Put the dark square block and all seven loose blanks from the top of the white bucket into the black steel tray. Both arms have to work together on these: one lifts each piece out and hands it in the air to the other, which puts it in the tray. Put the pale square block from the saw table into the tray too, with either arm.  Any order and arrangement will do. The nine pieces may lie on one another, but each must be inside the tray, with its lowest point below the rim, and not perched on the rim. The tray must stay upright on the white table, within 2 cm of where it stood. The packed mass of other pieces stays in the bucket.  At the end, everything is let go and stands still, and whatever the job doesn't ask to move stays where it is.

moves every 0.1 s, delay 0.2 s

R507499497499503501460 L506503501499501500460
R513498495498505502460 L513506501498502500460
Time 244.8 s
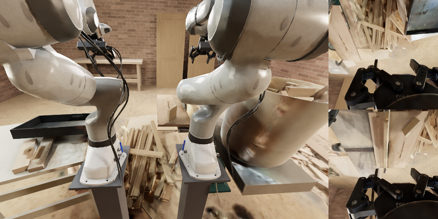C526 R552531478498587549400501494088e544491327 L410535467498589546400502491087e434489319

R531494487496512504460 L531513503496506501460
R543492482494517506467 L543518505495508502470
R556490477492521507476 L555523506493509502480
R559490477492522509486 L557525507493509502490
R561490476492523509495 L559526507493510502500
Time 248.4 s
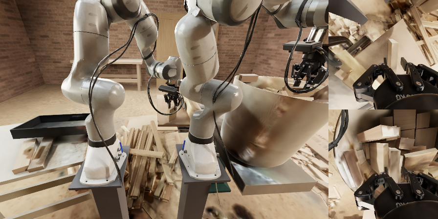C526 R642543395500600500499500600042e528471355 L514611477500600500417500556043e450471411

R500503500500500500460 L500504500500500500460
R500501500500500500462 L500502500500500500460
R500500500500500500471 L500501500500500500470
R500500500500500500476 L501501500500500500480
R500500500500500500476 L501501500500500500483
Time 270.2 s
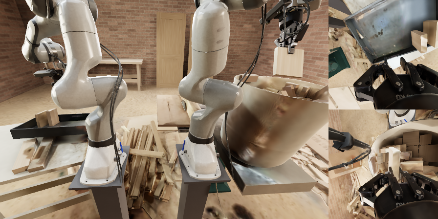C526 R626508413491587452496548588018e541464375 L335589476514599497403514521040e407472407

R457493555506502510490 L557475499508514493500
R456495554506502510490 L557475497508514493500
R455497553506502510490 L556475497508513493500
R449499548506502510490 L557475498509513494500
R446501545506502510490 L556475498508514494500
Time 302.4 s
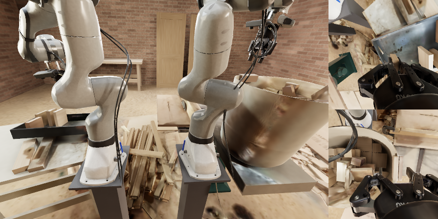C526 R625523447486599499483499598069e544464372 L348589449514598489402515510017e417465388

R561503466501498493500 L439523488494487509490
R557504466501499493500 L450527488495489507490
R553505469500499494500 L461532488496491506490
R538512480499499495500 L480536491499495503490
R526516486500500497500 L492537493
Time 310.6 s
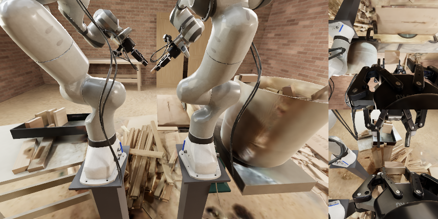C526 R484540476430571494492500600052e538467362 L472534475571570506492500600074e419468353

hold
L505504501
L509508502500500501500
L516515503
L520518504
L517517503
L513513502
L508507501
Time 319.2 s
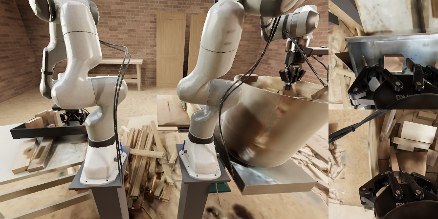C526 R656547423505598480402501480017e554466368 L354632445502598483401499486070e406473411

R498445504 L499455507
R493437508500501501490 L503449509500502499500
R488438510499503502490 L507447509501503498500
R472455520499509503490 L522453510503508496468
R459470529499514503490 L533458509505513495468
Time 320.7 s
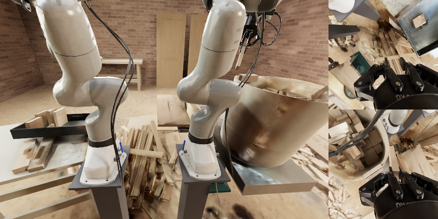C526 R599512459481596481410490543017e548464375 L398575460517598502412515546038e431466356

R434506523498518503490 L548469510507517493500
R433508521498518504490 L547468510507517493500
R432511517497518504490 L547468510507517494500
R433512514497517504490 L547468510507517494500
R432515510496516504490 L547469510507518493500
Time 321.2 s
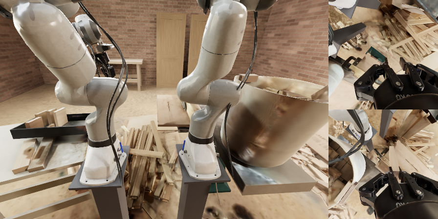C526 R562516473468594486434488574017e544464372 L425557465531595507436515576038e427470345

R432516507496517504490 L546469510507518493500
R433519503496516504490 L547469510507517493500
R433520502496515504490 L547469510507517494500
R433520500496515504490 L546469510507518494500
R433520500496515504490 L545469511507517494500
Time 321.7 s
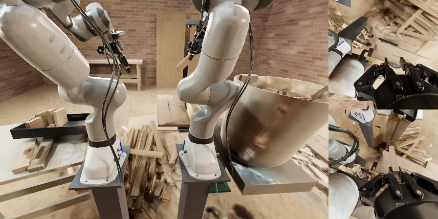C526 R528526476458590489459492591017e539466366 L450541470544590508465508593038e420471346

R433520499496515504490 L540475509505515494500
R434520499495514505490 L535481507504513495500
R445516500496512504490 L526494506503508497500
R454512500497510503490 L521502505502505498500
R470506500499506502490 L513508503
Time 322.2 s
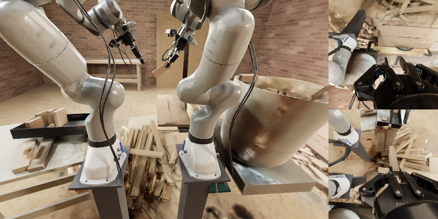C526 R495538476449586494485499599017e536467361 L469530474552585504490501599038e416469352

R480503498499503502490 L509508502
R492499499 L504504501
R495497499 L503501500
R496497499 L501498501
R496497499 L501498501
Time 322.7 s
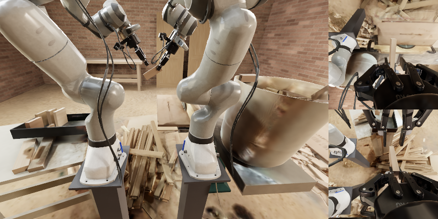C526 R488540476447585495492500600017e535468361 L472534475553585504492501600038e416468354

R497497499
R498498499
hold
hold
hold
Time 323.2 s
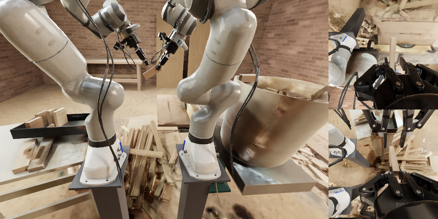C526 R487540476447585495491500600017e535468361 L473533475553585504492500600038e416468354

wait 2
L503505501
L505511502501499499500
L510520504
L514525504
L514521503
L511515503
L506509500
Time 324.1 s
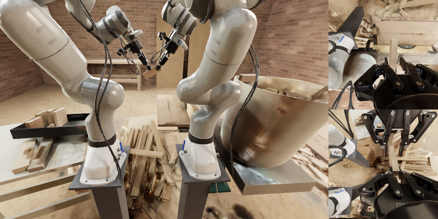C526 R487540476447584495491500600017e535468361 L478542476554584505491500600038e417467356

L505507500
L504505501501500500462
L502502501501500500462
L501501500500500500465
L501500499500500500476
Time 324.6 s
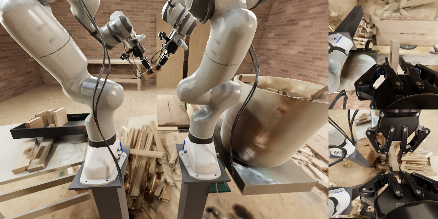C526 R487540476447584495491500600017e535468361 L480545477554584505491499600024e418466358

L500500500500500500483
L500500500500500500483
L500500500500500500483
hold
R500499500500500500520
R501498500500500500520
R500498500500500500520
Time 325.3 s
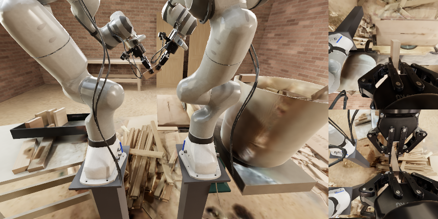C526 R487540476447584495492500600017e536468361 L480545476554584505492500600017e418466358

R501499501501501500511
R504495502 L493498500
R508490502 L486495499
R518478503500499499500 L467493496499497501490
R526469503 L452493493497495501490
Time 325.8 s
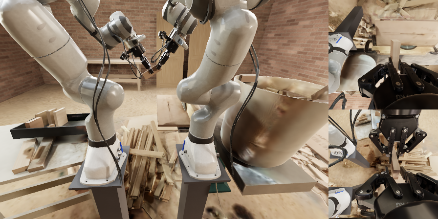C526 R488537476446584496492499600037e536468360 L477545477554584505491499600017e417467357

R540471503501493495512 L440506489493488504490
R550480502502487491512 L438517488489483506490
R560491504503482487509 L439525488488480509490
R564494505504479486500 L439524488487479508490
R565496503504478486500 L439525488487479508490
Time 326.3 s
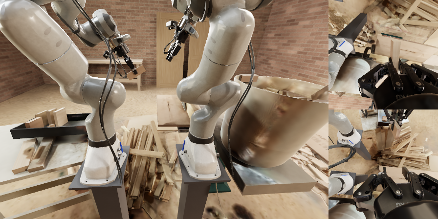C526 R509525476458590491474498596049e537467363 L448550472545589505466512593017e419468351

R564495503504478486500 L439526489487479508490
R564495502504479485500 L440526490488479508490
R565496500503478485500 L440524489488480508490
R564497494502477486500 L439524488489480508490
R564497490501477486500 L439525489490481508490
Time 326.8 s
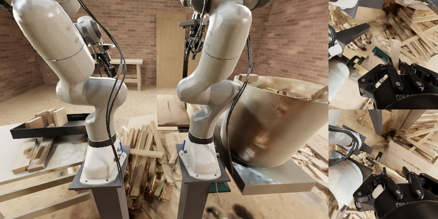C526 R542523477488598486437503577049e540465367 L416563466531595499430523568017e424466356

R562498482500477486500 L439525490491482508490
R559499477500477485500 L439525490492482508490
R556501471498478486500 L438525490493482507490
R553502467497478486500 L439526490493483507490
R549503461495479486500 L438526490494484507490
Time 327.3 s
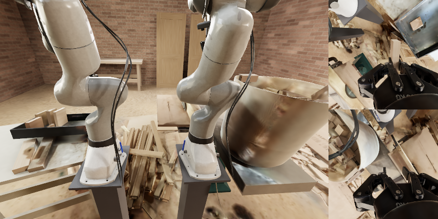C526 R574522466519597486413523544049e540469358 L384576460519598492409520535017e424464369

R545504457494479486500 L439525491494484508490
R541505453493480487500 L440525490495484508490
R541504453493481487500 L439525489495485507490
R541505454494482488500 L440526490496485507490
R540506456494482488500 L440526490495485507490
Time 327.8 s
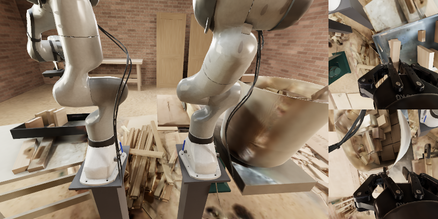C526 R597523443546588486412547506049e539481338 L351590454508599487400509504017e418465388

R537513466495486491500 L456531492497489505490
R534518474496490493500 L469536492498492503490
R529523488498495496500 L487540493500496502490
R526524495500498497500 L495539493
R517518500 L502527497
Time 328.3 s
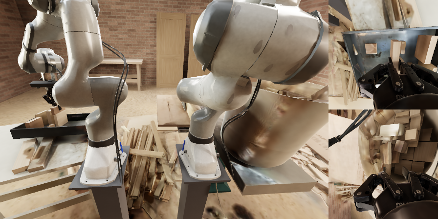C526 R615531426560579491420558483049e538498321 L330607449502598482401499485017e409470406

R512511500 L501518498
R505502501 L500506499
R503500501 L501502499
R502499501
R502499501
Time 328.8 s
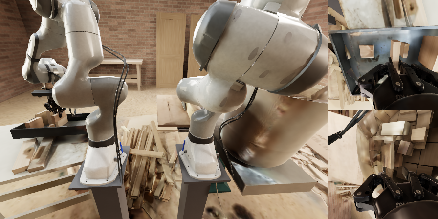C526 R620537425561579491421559483049e537500320 L331615448502598482401499486017e406474412

R502499501
hold
hold
hold
hold
hold
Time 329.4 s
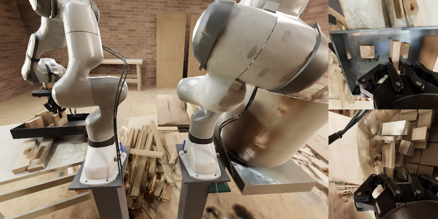C526 R620536426561579491421559483049e537500320 L331615447502598482401500486017e406474412

R505506499 L500505499
R510513498 L500509498499500499490
R517523498 L500520497
R521528498501500500500 L499526497499499500490
R524530497 L499529497
R524530497 L500526496
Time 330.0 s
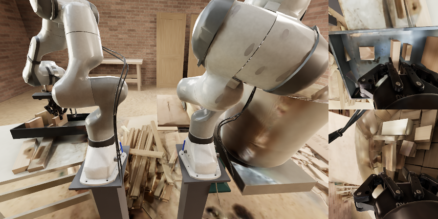C526 R625543425561579491421559483049e537499321 L331620446503598481401501485017e404475415

R519524498 L500519497
R515520499 L500514498
R510513500e510498501 L499509499
R508510500e509499500 L499507499
R504506501500500500460 L499505499499500500517
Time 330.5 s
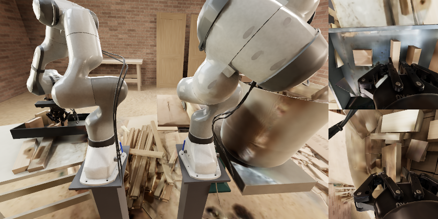C526 R635556423561579491421560484049e538496323 L332631445503598481401500485017e401481421

R502503501500500500460 L499503500499500500517
R501501501500500500460 L499502501500500500517
R500500501501500500464 L499501500500500500509
R500500500501500500474 L500501500
R499502500500500501475
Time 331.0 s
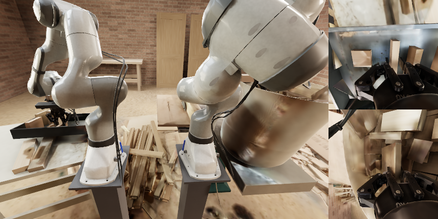C526 R637556423562578491422560484026e539495323 L331633444503598481401500485034e400481421

R499503500500500501475
R499503500500500501475
R499503500
R499503500
R499503500
R499503500
R499503500
R499503500
R499503500
R499503500
R499503500
R499496500 L500493501
R499488500 L500487502
R499476500 L500473505
R497469500500500501478 L500465506
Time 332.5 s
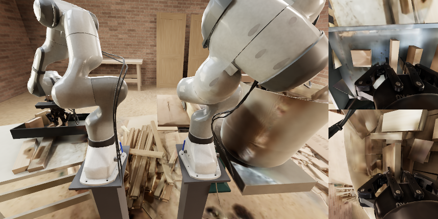C526 R637554423562578492422560484023e539495323 L331631445503598481401500485034e401480420

R497457500500500501481 L500453508
R498446500500500500483 L501446509
R496436502500501501483 L514445510502504498500
R493435504500502502484 L527450509505509496500
R480449517501508507490 L544461508509513493500
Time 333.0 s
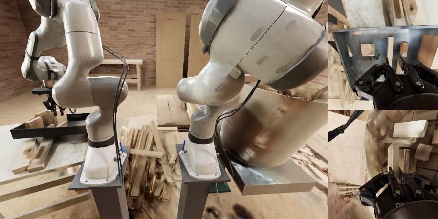C526 R636532423561579492421560485017e540493325 L332607450503598482401501487034e409471407

R469463527502513511490 L551467507510515491500
R455482540503518514490 L555470508511516491500
R450489544505521516490 L554470510511517491500
R445495544506522518490 L555469509511517491500
R446493545505521517490 L555469508511517491500
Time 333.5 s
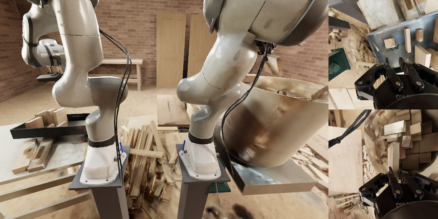C526 R619516438541590483410543510017e544478341 L357589456515599497402515516034e419464383

R445493544505521517490 L555469509511516491500
R444495543505522517490 L555470509511516491500
R442498539503522517490 L554469509511517491500
R439500535502521517490 L554469509512517491500
R435504531500520516490 L554469508511517491500
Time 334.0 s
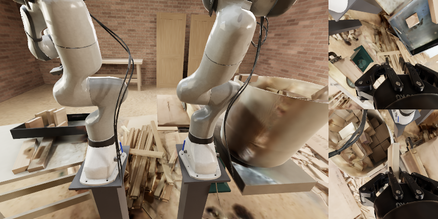C526 R591515460504598482414512549017e546467362 L386572461532594509416523549034e425465362

R435506527500520516490 L554469508511516491500
R434509522498519515490 L554469509511516491500
R433512519497519515490 L554469509511516491500
R432516514496518515490 L554469508511517491500
R431518511495517515490 L554469509511517491500
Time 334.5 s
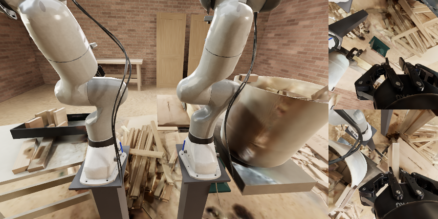C526 R558520474470594484437493578017e546465370 L414556466550585515440522576034e423469348

R432519505494515514490 L553468509511516491500
R432520502493515513490 L553469509511516491500
R432521500493515513490e491502490 L553468509511517491500
R433522499493514513490e491503490 L553469509511517491500
R434521499493514513490 L549471509510515492500
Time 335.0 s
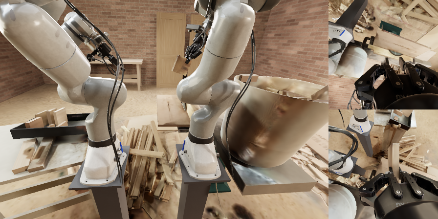C526 R526530477445582486463491592017e545465369 L440541470566574513467513593034e417471345

R436520500494514513490 L545475508509514493500
R445516500495512511490 L535487506506509495500
R454514499495509509490 L529497505504506496500
R470507500497506506490 L518506503503502498500
R480504500499504504490 L512507502
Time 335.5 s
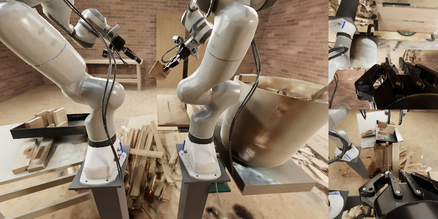C526 R494542476425566492489499599017e543466366 L464530474577563506492501600034e411470351

R491500500 L504504500
R495497499
R498497499
R498497499
R498497499
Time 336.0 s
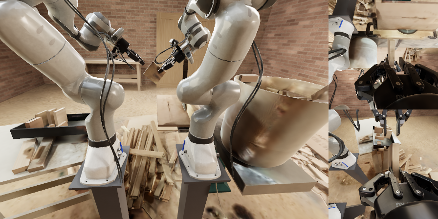C526 R490543477423563494492500600017e542466366 L467532474578563506492500600034e410470352

R498497499
R498498499
R498499499
hold
hold
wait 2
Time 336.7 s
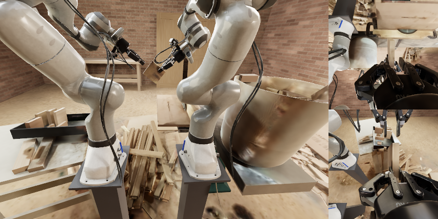C526 R489543476423563494492500600017e542466365 L467532474578563507492500600034e411470352

L504504501499499500500
L508509502
L516516503498498500500
L521519504498498500500
L519516503
L514511503
L508506502
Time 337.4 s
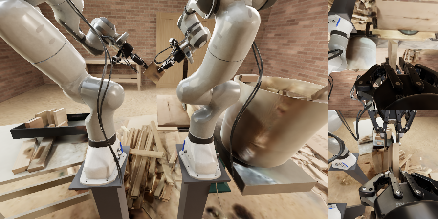C526 R489543476423563494492500600017e542466365 L475539475578563507489503599034e411469354

L507506502
L505504502500500500466
L503502501500500500466
L501500501500500500469
L501500501500500500480
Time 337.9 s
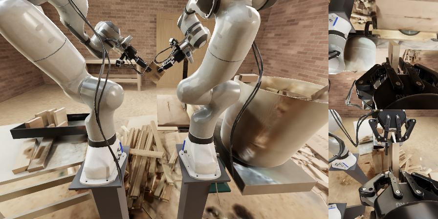C526 R489543476423563494492500600017e542466365 L477541475578563507489503599020e412468356

L501500501500500500483
L501500501500500500483
L501500501500500500483
hold
R501500500500500500520
R501499500500500500520
R501499500500500500520
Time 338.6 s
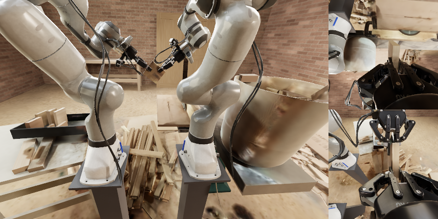C526 R489543476423563494492500600017e542466365 L477541476578563507489503599017e412468356

R501500500500500500511
R507496501 L492498499
R513491501 L487497498
R528481502499500499500 L470495496499499501490
R537475501 L458494496498498502490
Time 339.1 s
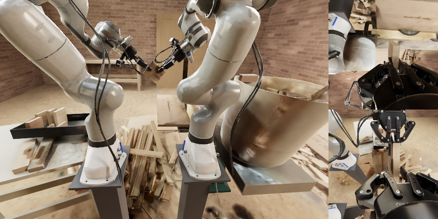C526 R491541477422563494492499600037e543466365 L475541476578562507488503599017e412468356

R551477499499499495500 L445501497492493505490
R558484497498499492500 L441509499487488508490
R564489496497499489500 L441518502484485512490
R566490496497498489500 L442520503483483513490
R569491496496498488500 L442520503482482513490
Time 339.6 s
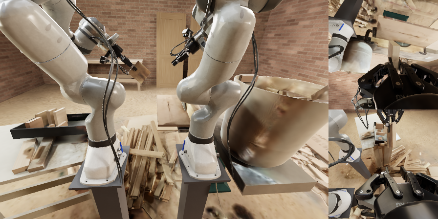C526 R517531476429570493492502600037e543466365 L448544476569572509470516594017e414468354

R568491496496499489500 L441520502482482512490
R568490494497499489500 L441520502483483512490
R568491492497499489500 L441520503483483512490
R568492488497498488500 L442519503484483512490
R567493486497498488500 L441519503485483511490
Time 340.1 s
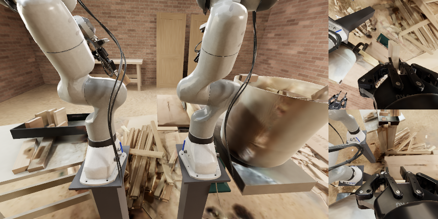C526 R552526473445582488492509599037e545464372 L417555478549587504436533569017e420465365

R565495481497499489500 L441519503487483511490
R565495476497499489500 L441520503488484511490
R563497470497499489500 L442519503490484511490
R560497468496499489500 L442520503490484511490
R557499464497499490500 L441520503491485511490
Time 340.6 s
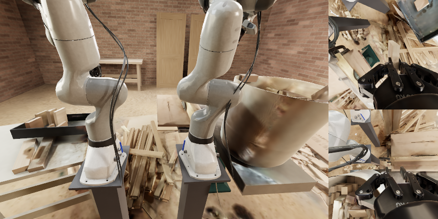C526 R586523463463591484493515599037e546464375 L387565479531595495412530537017e421464383

R557500462497499490500 L440519504492485511490
R554501457498499490500 L441519504494485511490
R551502455498499490500 L441519503494486510490
R549503452498499491500 L442520503494486510490
R549505452497499491500 L441520504493486510490
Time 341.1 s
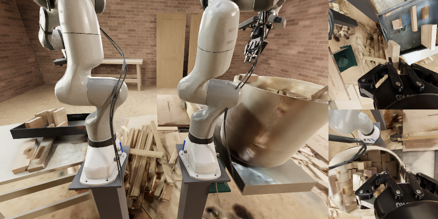C526 R612523444478595479495520598037e546464373 L359575481516598490402517510017e418466400

R549505452497499491500 L451524502495488509490
R548504452498499491500 L459528500496490507490
R544505455499499492500 L477535496498494504490
R540507458498499492500 L488539495499497502490
R527514470498499494500 L498538494
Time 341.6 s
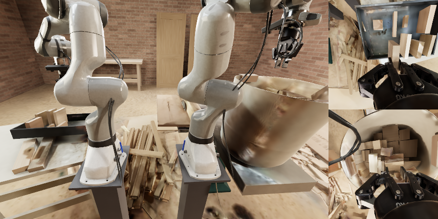C526 R639524417495597476498524597037e544465367 L332590481503598482401501486017e413475418

R517519479499499496500 L500535493
R507518489 L500523495
R503514493 L500514498
R501507498 L500504499
R502503498 L500502499
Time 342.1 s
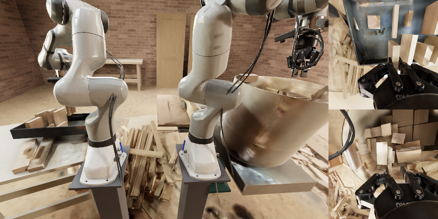C526 R647532407500597475499525597037e543466364 L332605479503598482401500485017e410479424

R502499498
R502499498
R502499499
R501500499
hold
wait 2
